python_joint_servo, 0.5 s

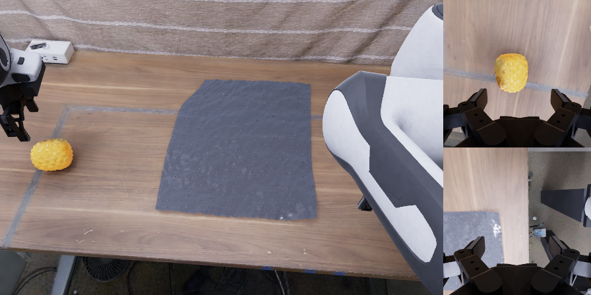R joints -1 -41 -1 -152 1 112 46, 335 -254 325, 1 2 -100, -100 4 -1, 85. L joints 10 11 12 -121 -3 132 59, 532 455 195, 0 0 -100, -99 -15 0, 85. Camera -14 -36 871, 60 4 -80, 6 -100 0
right.servo_j([-0.016, -0.717, -0.010, -2.655, 0.018, 1.954, 0.797])
right.gripper.move(0.085)
left.servo_j([0.167, 0.189, 0.207, -2.109, -0.047, 2.297, 1.037])
left.gripper.move(0.085)

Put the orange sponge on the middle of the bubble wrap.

left.servo_j([0.192, 0.356, 0.204, -2.022, -0.098, 2.366, 1.069])
